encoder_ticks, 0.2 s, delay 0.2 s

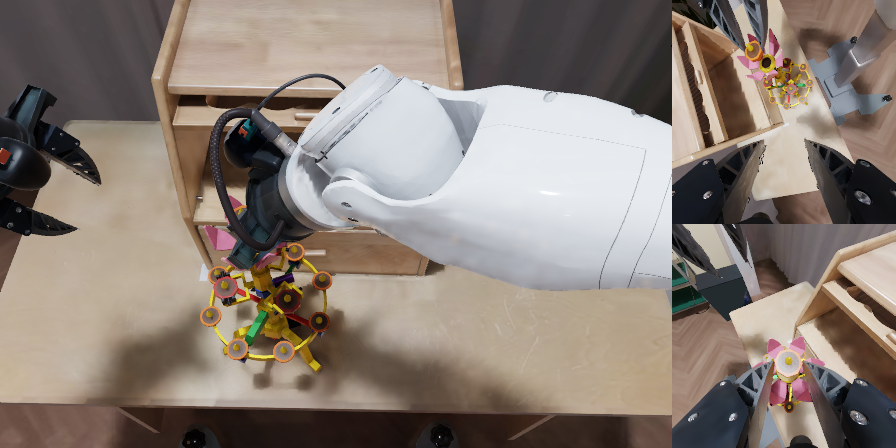R joints 53 -56 -34 -114 131 38 -2, 394 48 377, 30 53 -79, 87 -50 -1, 34. L joints -58 -27 36 -102 -36 8 -84, 394 219 419, 17 -30 -94, -88 39 -28, 50. Camera 94 -45 861, 52 -1 -85, -1 -100 0
2646,1410,1660,749,3542,2485,2024,34,1389,1741,2463,888,1633,2136,1098,50

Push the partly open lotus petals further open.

2632,1406,1653,741,3533,2467,2015,0,1360,1734,2501,887,1617,2125,1111,50
